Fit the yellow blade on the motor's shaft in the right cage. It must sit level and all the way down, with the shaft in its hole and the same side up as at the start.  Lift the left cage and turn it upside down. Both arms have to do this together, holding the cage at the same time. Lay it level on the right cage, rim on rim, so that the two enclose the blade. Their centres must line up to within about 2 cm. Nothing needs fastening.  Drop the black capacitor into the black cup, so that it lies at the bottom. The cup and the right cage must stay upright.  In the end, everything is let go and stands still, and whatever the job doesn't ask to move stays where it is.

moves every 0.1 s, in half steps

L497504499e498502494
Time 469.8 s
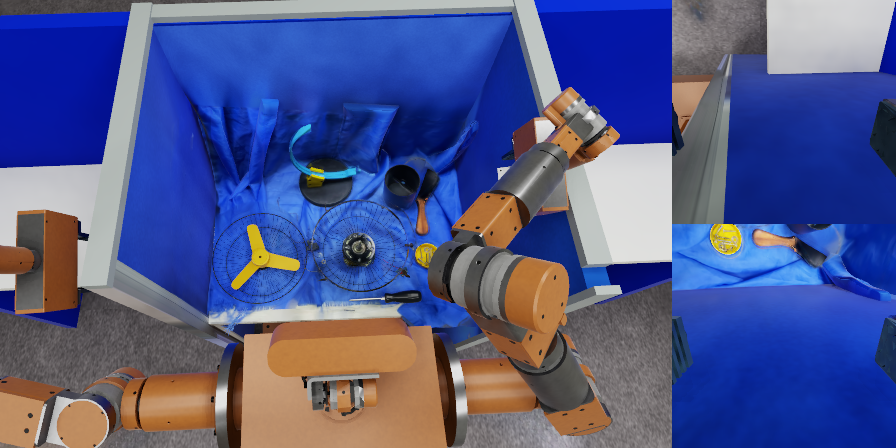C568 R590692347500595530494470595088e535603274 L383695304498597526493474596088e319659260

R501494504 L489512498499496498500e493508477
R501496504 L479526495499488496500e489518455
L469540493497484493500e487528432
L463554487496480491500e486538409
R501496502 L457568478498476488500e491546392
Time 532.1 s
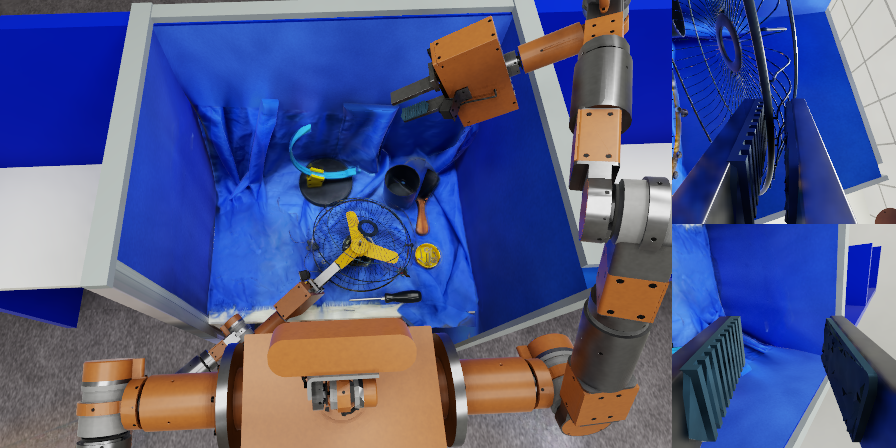C568 R527642355414551495449414506037e567590286 L502757321574472561483404477009e381769233

L493524492485500512500
L493522494487500509506
L493526494485500510500
L493524494487500509500
L494522496488502509506
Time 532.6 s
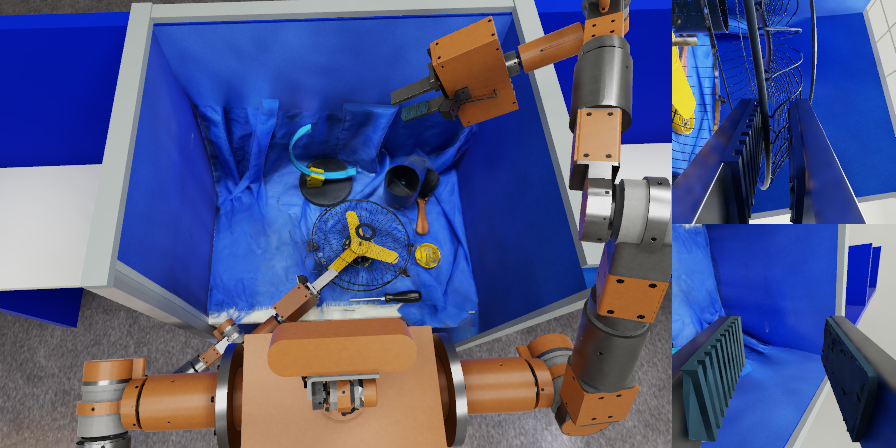C568 R527642355414551495449414506037e567590286 L500763319576487564492401490012e377768231

L494522496488502509500
L496520495488500509500
L497518497490500508506
L497516497491500505500
L496516500493500505500
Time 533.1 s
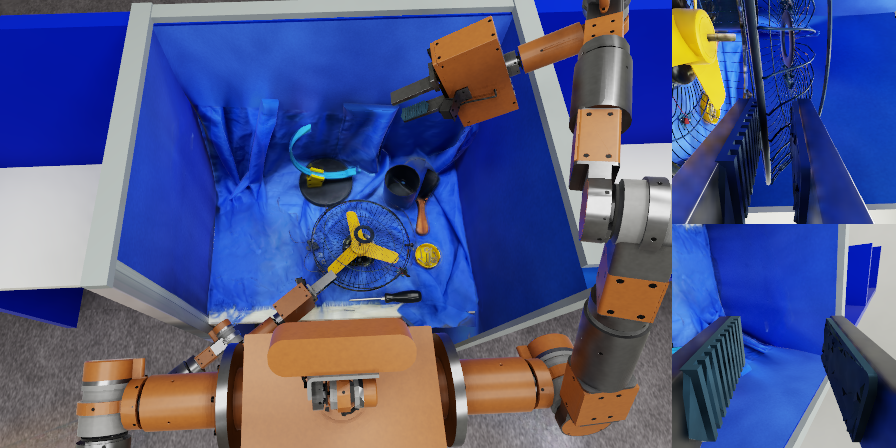C568 R527642355414551495449414506037e567590286 L500768318577499564499400499013e374767231

L497514499493500505500
L497512499493500505500
L497510499495500504506
L497510499495500504500
L497510499
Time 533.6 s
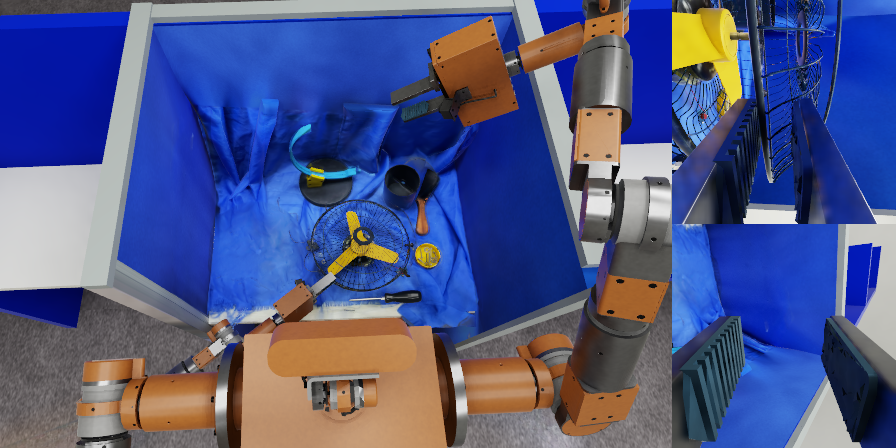C568 R527642355414551495449414506037e567590286 L499771317577505564503400503014e373766231

L498508501496500501500
L498508501494498502500
L498508501
L500508500498500501500
L500508500497500503500
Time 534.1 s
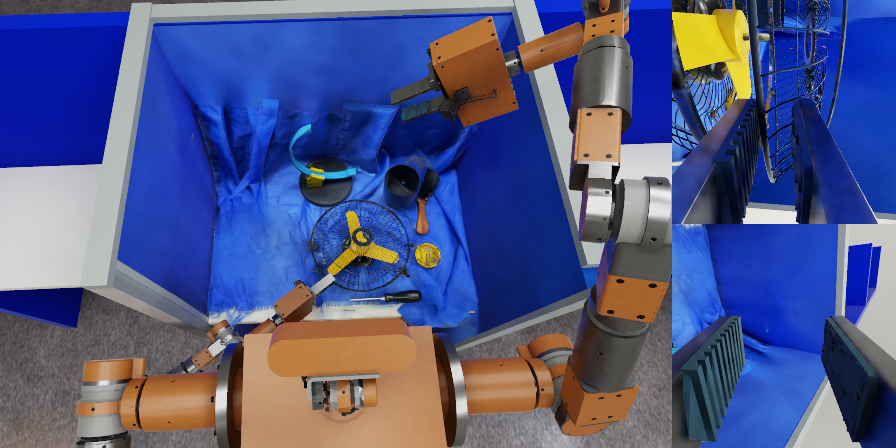C568 R527642355414551495449414506037e567590286 L499773317576508564505400506015e373766231

L500506500
L498504501
L498506501498500501500
L498506501496500501500
L498506501
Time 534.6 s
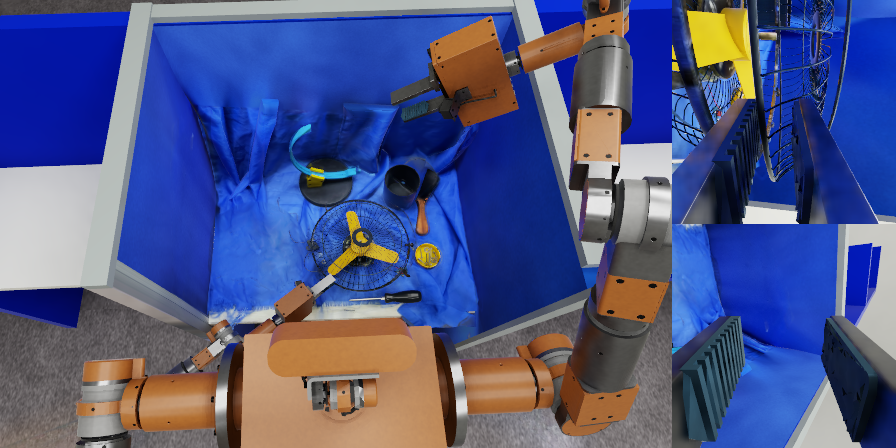C568 R527642355414551495449414506037e567590286 L499774317576510564507401508015e373766231

L500506500497500503500
L500506500
L498504501
L498506501498500501500
L500504500
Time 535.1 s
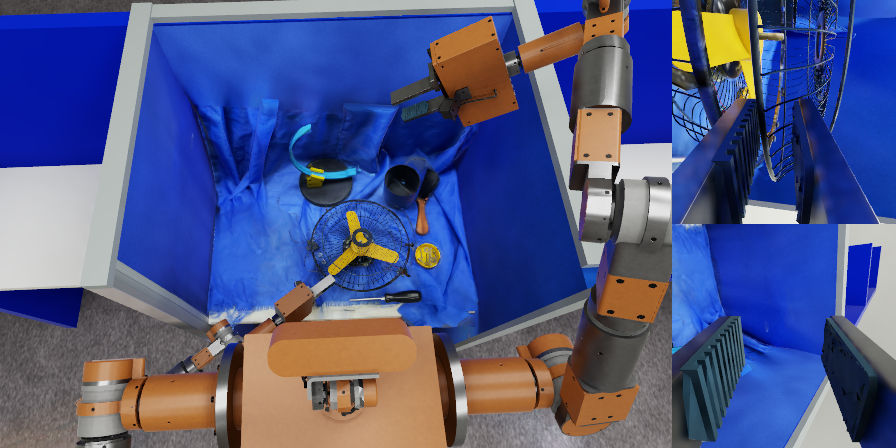C568 R527642355414551495449414506037e567590286 L499775317576513563508401510015e373766231

hold
hold
hold
L501502502487500509514
L501502502474500521500
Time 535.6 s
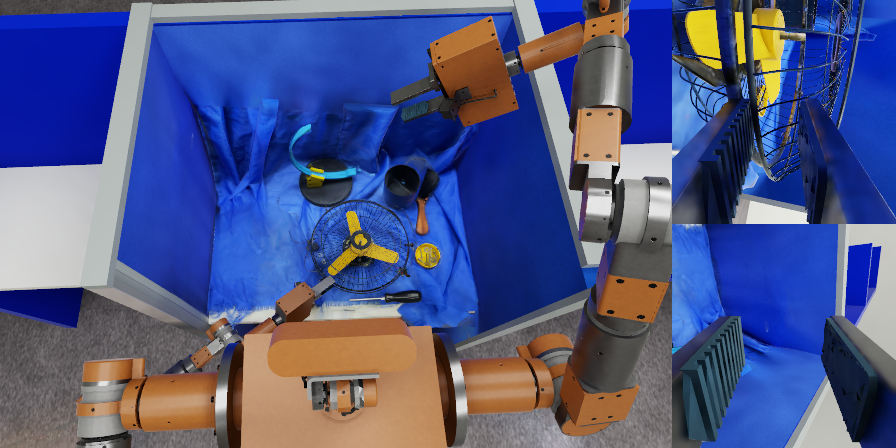C568 R527642355414551495449414506037e567590286 L498778317575524562515403519024e374767233

L501494502472500522495
L501494502474500521492
L501496502474500521492
L500496500474500521495
L503492501473500519493
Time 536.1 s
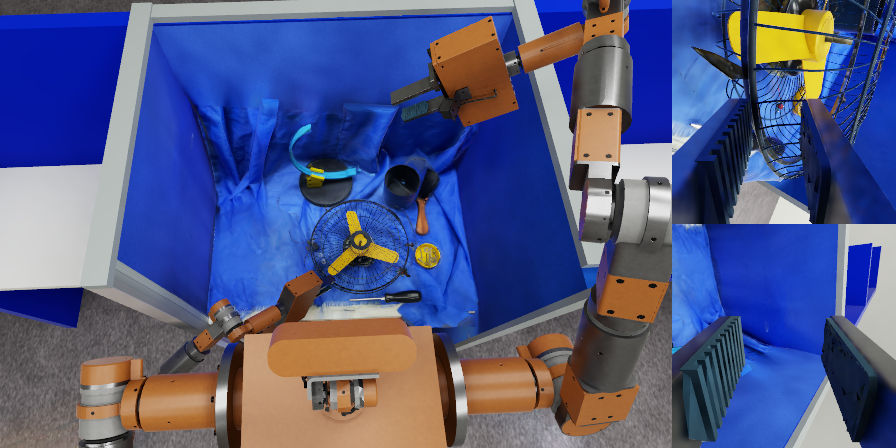C568 R527642355414551495449414506037e567590286 L497778316566554551535417543021e383770245

L503492503473500519494
L497486499487500511508
L492480495499500503510
L487486488500500500516
L485486489500500500511
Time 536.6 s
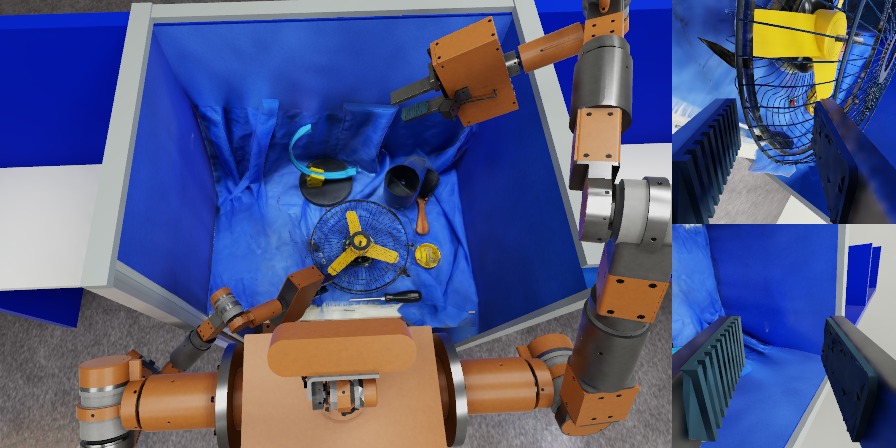C568 R527642355414551495449414506037e567590286 L496774315563563546540423550035e390771254

L485488489500500500517
L486488491500500500512
L485488489500500500516
L485486489500500500511
L491492493500500500505
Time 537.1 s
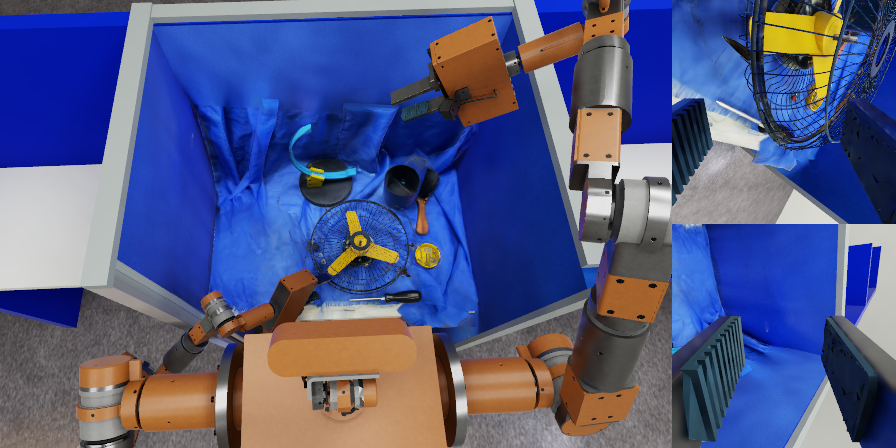C568 R527642355414551495449414506037e567590286 L492771312563563546540424550061e388771253

hold
hold
hold
L498498516500496500500e513502501
L488494552497484503500e546510508
L474490587489470504500e589514515
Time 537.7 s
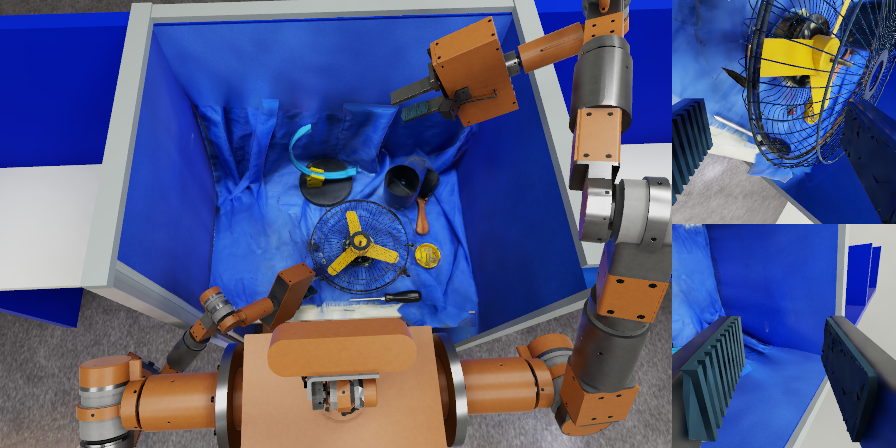C568 R527642355414551495449414506037e567590286 L489771319557566549537426556061e394772253

L464488602480462503500e623514519
L459496589468458500500e641506521
L464506557457460495500e644496517
L477512524454468492500e634486513
L492512501460478490500e606484508
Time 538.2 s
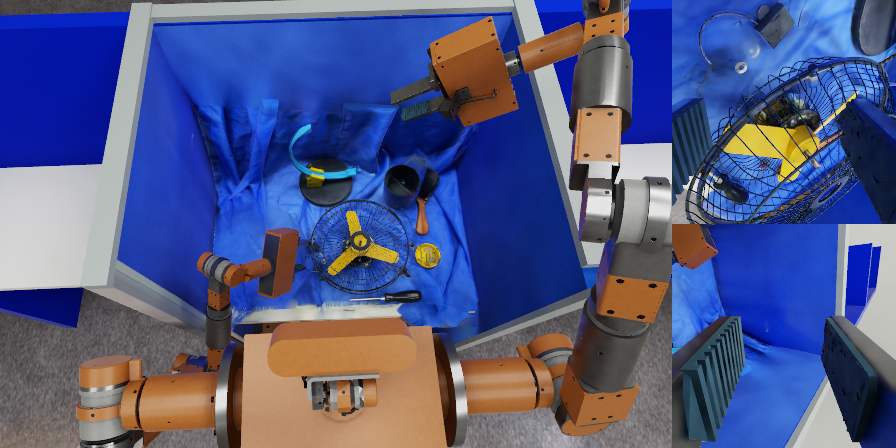C568 R527642355414551495449414506037e567590286 L479773334542582540513451586061e425772258

L502508493476488492500e563488503
L503502497490496497500e525494499
hold
hold
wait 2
L493506516497496497500e508496505
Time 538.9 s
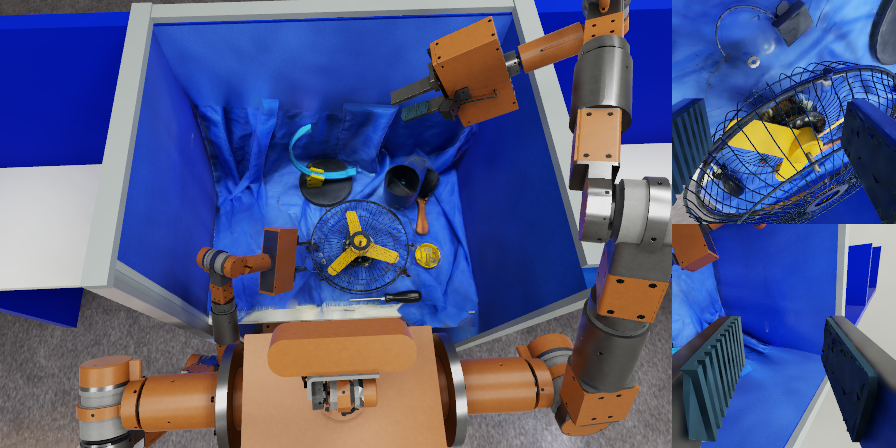C568 R527642355414551495449414506037e567590286 L479774334542584535509458590061e434770259

L476522550484482493500e531488520
L465544576467468487500e558474540
L473560575457466478500e573462551
L495568553453472473500e573458549
L516560526458482475500e561460543
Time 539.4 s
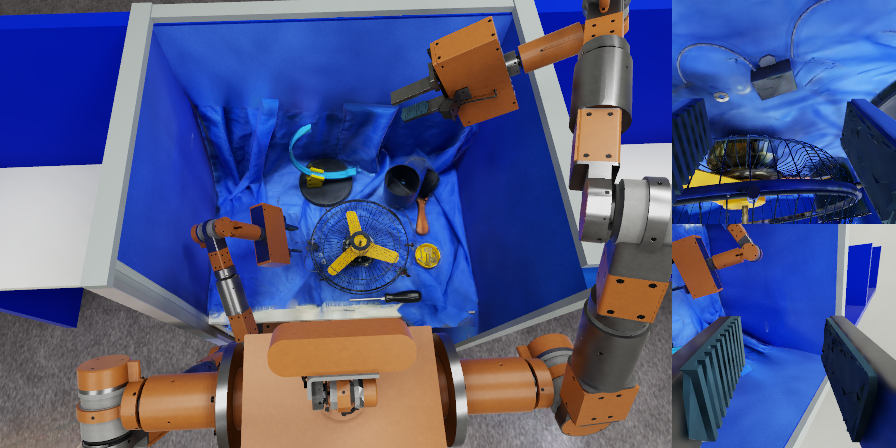C568 R527642355414551495449414506037e567590286 L473789349548586517481491598061e447763268

L523536508474492482500e541472527
L513512501488496492500e517488511
L504500500
hold
hold
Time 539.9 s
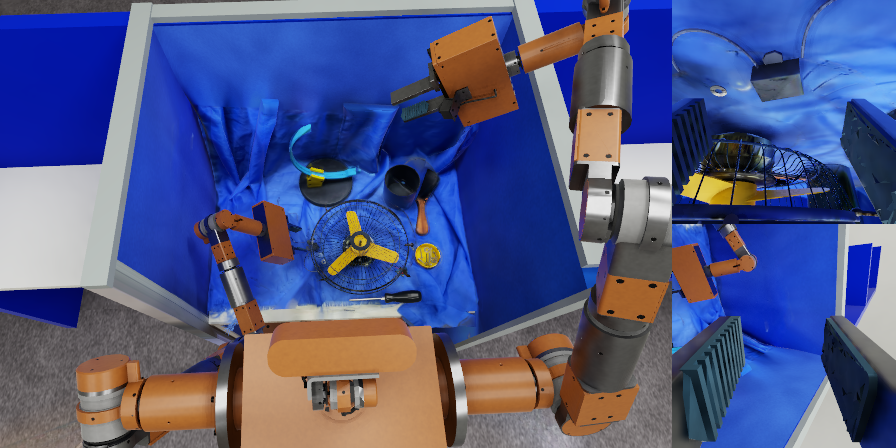C568 R527642355414551495449414506037e567590286 L476791350553584512478500598061e452760271

hold
L506510500
L511520502
L511518500
L511516500
L511518502
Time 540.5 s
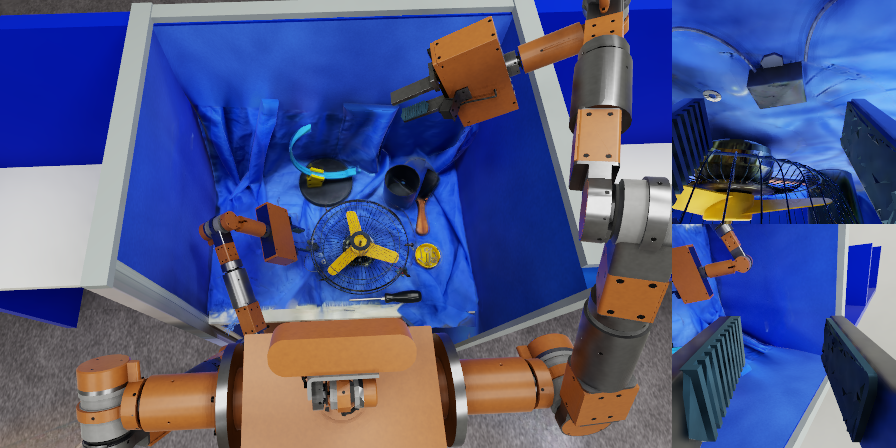C568 R527642355414551495449414506037e567590286 L478795351553584512477501597061e452760270

L511518502e488508492
L510516503e486510491
L505516502501498502500
L506514500
L508514499
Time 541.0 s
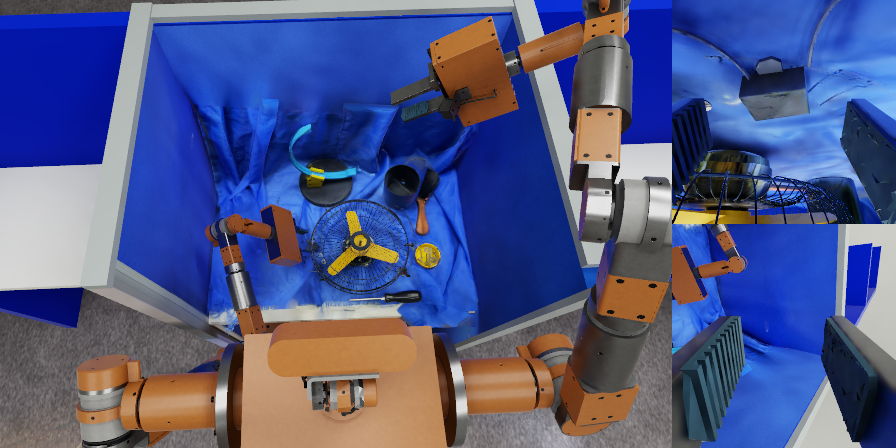C568 R527642355414551495449414506037e567590286 L480799351553584513477500597061e451761268

L504510500
L504506500
L504508500
L504508500e487508499
L504508500e487508499
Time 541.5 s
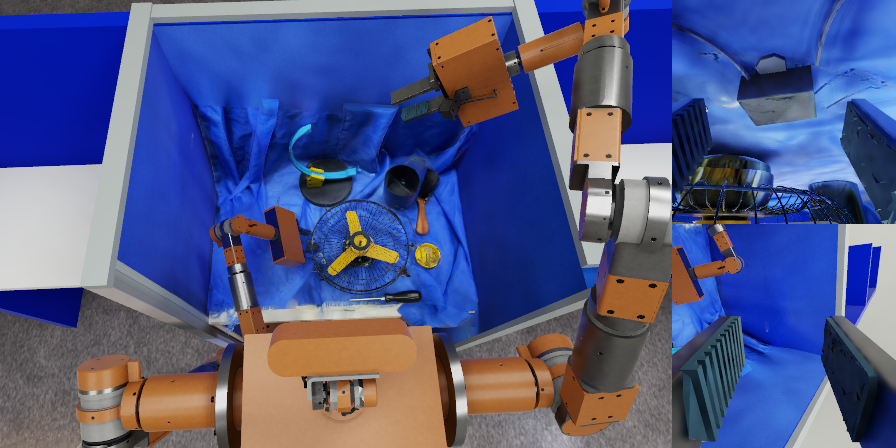C568 R527642355414551495449414506037e567590286 L482801351553584512477500597061e451762268

L503508501
L504506500
L503506501
L503506501
L502506499
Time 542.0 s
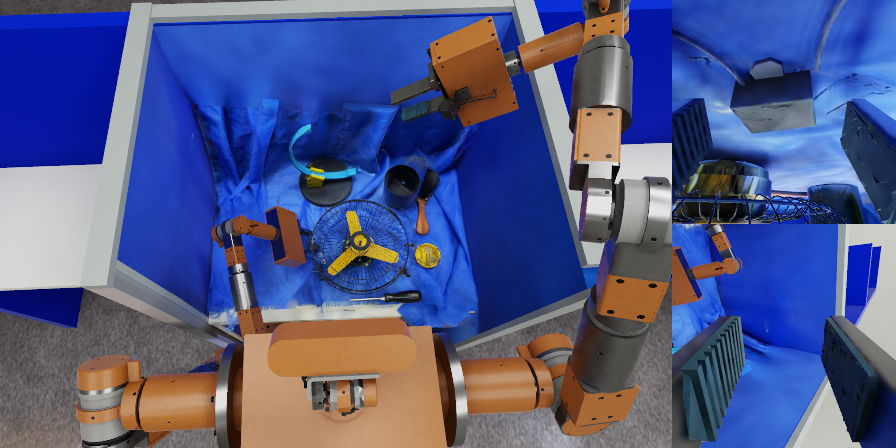C568 R527642355414551495449414506037e567590286 L483803352553584513477500597061e450762267

L502504499
L503504501
L503504501e489506500
L502504499e489506498
L500506500
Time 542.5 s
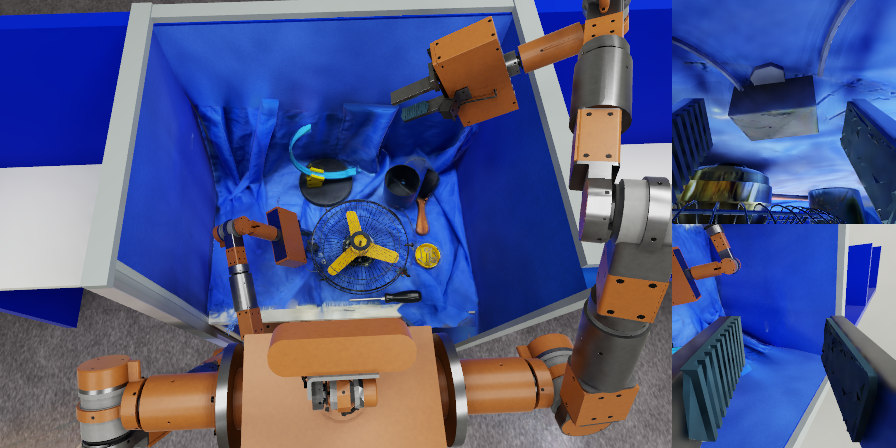C568 R527642355414551495449414506037e567590286 L483804352553584512477500597061e449763267

L502504499
L502504499
L503504501
L503504501
hold
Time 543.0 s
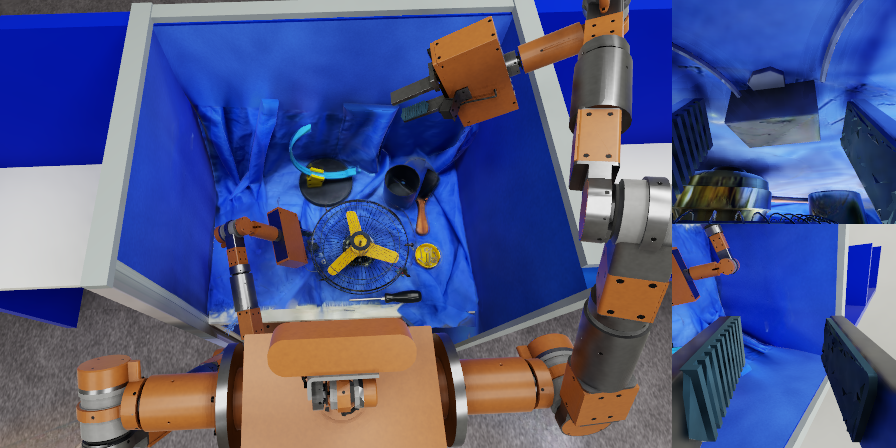C568 R527642355414551495449414506037e567590286 L484805352553584512477500597061e449763267

L500502500500500500495
L500502500500500500495
L500500500500500500490
L500500500500500500490
L500500500500500500490
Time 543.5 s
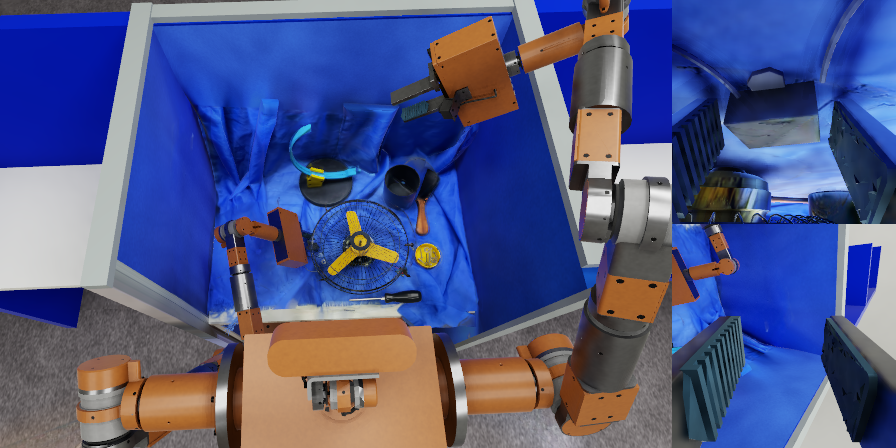C568 R527642355414551495449414506037e567590286 L484805352553584512477500597048e449763267

L500500500500500500490
L500500500500500500490
L500500500500500500490
L500500500500500500490
L500500500500500500490
